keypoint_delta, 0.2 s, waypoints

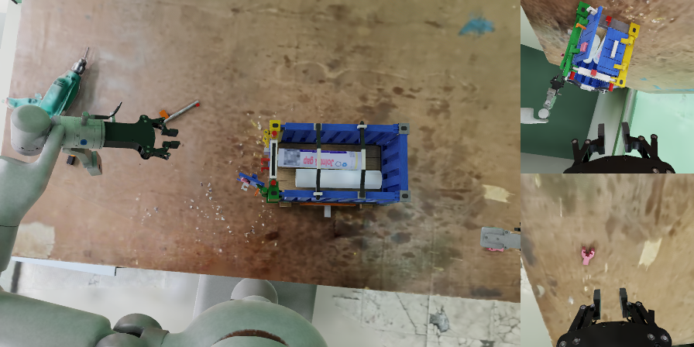R 613 989 -32, 11 99 7, 3 -7 100, 24. L -184 844 172, 87 49 4, -22 31 93, 21. Camera 1150, 0 99 12, 100 0 0

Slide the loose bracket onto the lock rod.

R529545490477500487494503494 L499500500500500504502497496
